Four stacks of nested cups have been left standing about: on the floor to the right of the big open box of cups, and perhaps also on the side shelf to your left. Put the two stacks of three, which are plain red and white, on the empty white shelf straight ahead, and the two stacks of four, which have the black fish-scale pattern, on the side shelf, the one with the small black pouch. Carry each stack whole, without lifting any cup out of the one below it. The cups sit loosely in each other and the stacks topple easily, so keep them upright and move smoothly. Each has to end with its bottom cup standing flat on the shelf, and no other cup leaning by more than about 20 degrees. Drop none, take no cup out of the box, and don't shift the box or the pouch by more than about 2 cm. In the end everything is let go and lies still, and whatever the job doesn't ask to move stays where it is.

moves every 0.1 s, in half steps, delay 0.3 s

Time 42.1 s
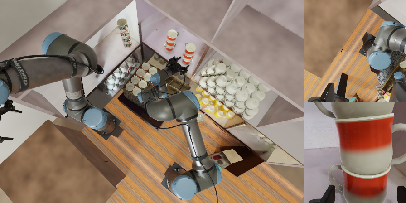C574 R562787414576525560562500422088 L381649271517598498511500599087

R466492407497498506500
R513512389493498508500
R535524372494498510500
R563536356493502511500
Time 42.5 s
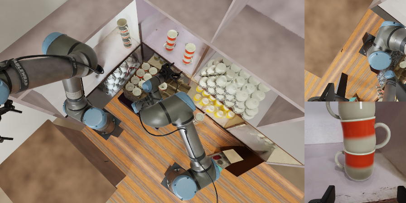C574 R548785398576526560562499422088 L381649271517598498511500599087

R567538354494504510500
R577540355493506508500
R579542356495506507500
R582544357494508510500
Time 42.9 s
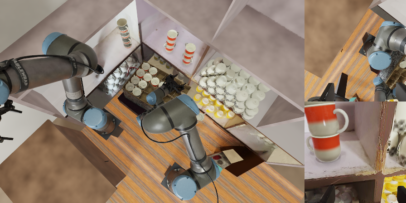C574 R556791375574533559562500422088 L381649271517598498511500599087

R581546355494512510500
R576556358494514510500
R570562359495516507500
R556586367497518506500
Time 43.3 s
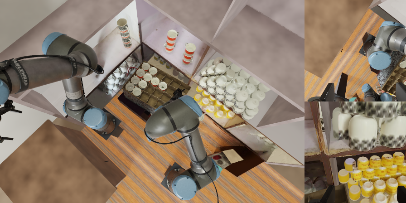C574 R570799349575539554559500419088 L381649271517598498511500599087

R544602371498518504500
R516628394502516499500
R501642408503512494500
R482656436506506490500
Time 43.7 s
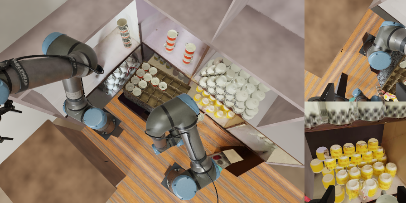C574 R581809326577544546551500414088 L381649271517598498511500599087

R478660448505502488500
R475664468506498487500
R478664478506496487500
R481650490506494490500
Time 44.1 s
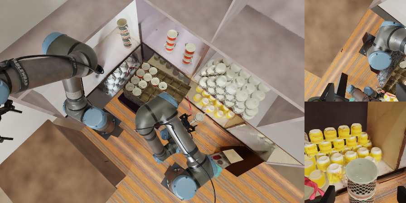C574 R582837308582540540544500410088 L381649271517598498511500599087

R480634497504494491500
R483592503502496495500
R486562503
R492524502
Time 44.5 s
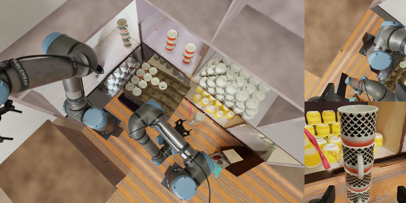C574 R579863305584534543546500411088 L381649271517598498511500599087

R496512500
hold
hold
hold
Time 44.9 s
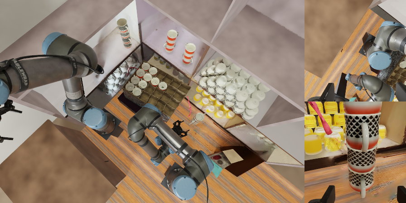C574 R576877305584531545547500412088 L381649271517598498511500599087

hold
R507502505
R515504510
R536512519
R549518525
R562524532
R563524533
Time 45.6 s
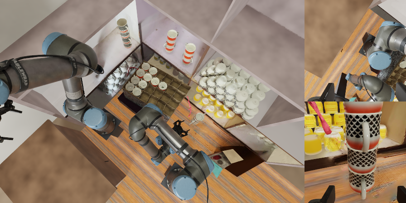C574 R578877306584531545547500412088 L381649271517598498511500599087

R564526532
R563526531
R557524527
R551522524
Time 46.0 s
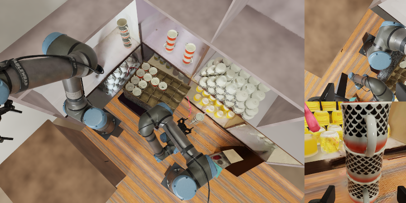C574 R588881312584532545547500412088 L381649271517598498511500599087

R537516516
R525510511
R512504505502500499460
R505502502502500499460
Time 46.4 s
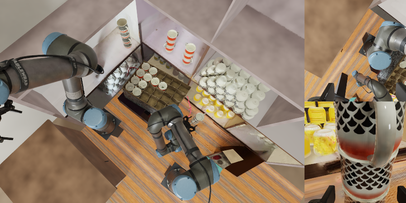C574 R596885317584531545547500412088 L381649271517598498511500599087

R502500499500500500460
R502498499500500500460
R502500499500500500460
R501500502500500500460
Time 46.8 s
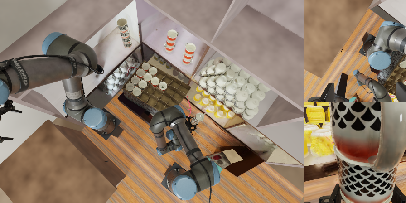C574 R599887318584531545547500412069 L381649271517598498511500599087

R502498499500500500460
hold
hold
hold
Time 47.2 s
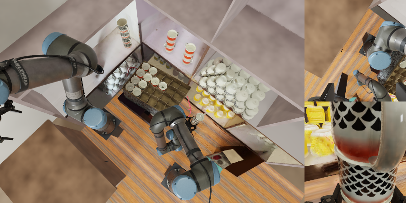C574 R600887318584531545547500412068 L381649271517598498511500599087

hold
R500492500
R500482500
R498458492500498500490
R495440487500496500490
R491432475500492500490
